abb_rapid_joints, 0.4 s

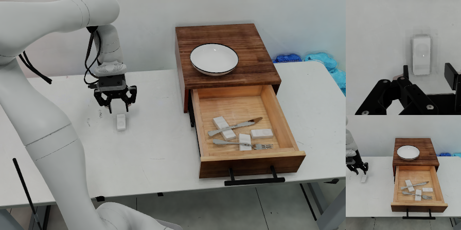R joints 70 54 276 84 144 -70 -151, 441 360 80, 0 0 -100, -48 88 0, 55. Camera -179 -82 863, 63 24 -74, 36 -93 0
MoveAbsJ [69.8,54.2,275.9,83.6,144.2,-70.3,-150.7], vmax, fine, tool0;
g_MoveTo 54.6;

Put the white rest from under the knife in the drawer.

MoveAbsJ [68.1,53.3,275.3,85.6,143.2,-66.7,-150.0], vmax, fine, tool0;
